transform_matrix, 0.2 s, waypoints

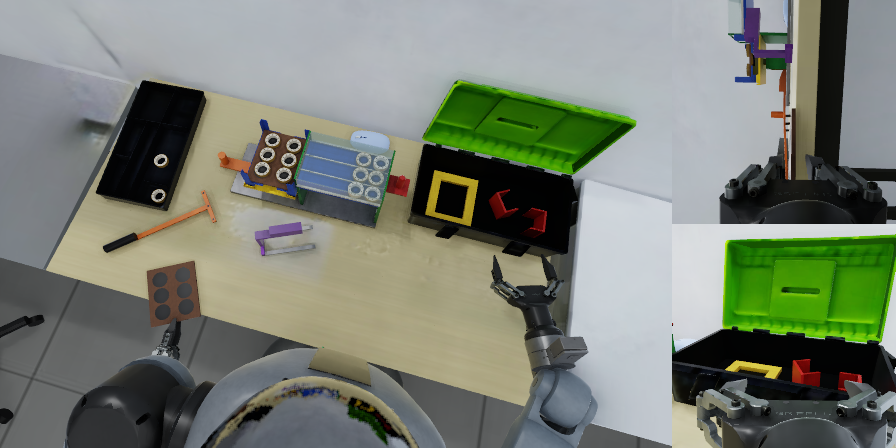R 419 -331 117, 93 27 -26, 28 -96 0, 103. L 83 393 1, 100 7 0, 0 0 -100, 26. Camera 124 8 948, 30 8 -95, 25 -97 0
right matrix: 0.251 0.276 0.928 0.419 0.071 -0.961 0.267 -0.331 0.965 -0.001 -0.261 0.117; gripper: 0.103
left matrix: 0.072 0.001 0.997 0.083 -0.997 -0.001 0.072 0.393 0.001 -1.000 0.001 0.001; gripper: 0.026

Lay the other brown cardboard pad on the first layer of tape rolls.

left matrix: 0.071 0.004 0.997 0.091 -0.998 -0.001 0.071 0.393 0.001 -1.000 0.004 0.002; gripper: 0.024
